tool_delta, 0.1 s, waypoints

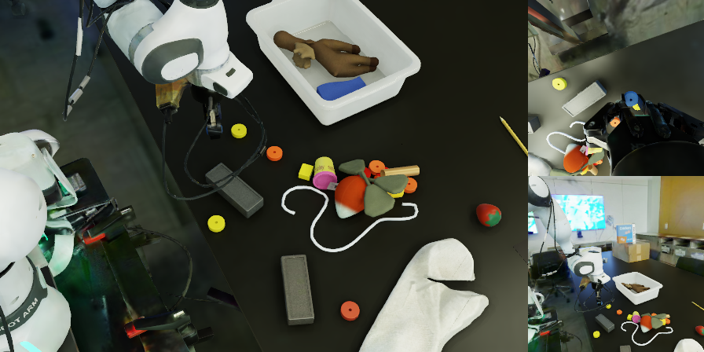R -108 974 835, 0 100 4, -15 -3 99, 33. Camera 1048, 0 81 59, 100 0 0

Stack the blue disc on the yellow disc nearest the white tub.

R448541523504501502467
